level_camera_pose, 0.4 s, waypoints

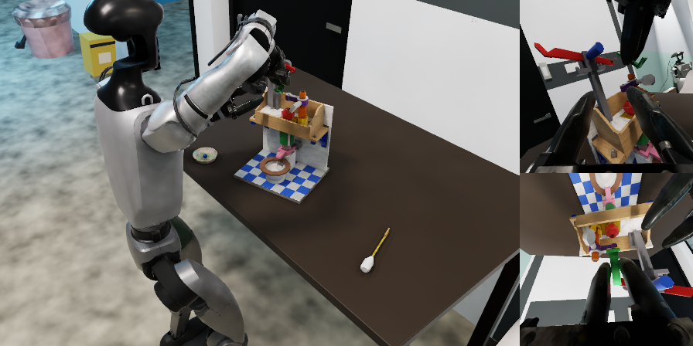R 54 491 1023, 36 81 47, -83 5 56, 11. L -10 543 1065, 91 -39 14, 26 27 -93, 43. Camera 783, 0 60 80, 100 0 0
R514623506536581547417505556011 L497636516591461514526527407043

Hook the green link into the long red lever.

R514623507534582547417503555000 L498636516591461514526527407044
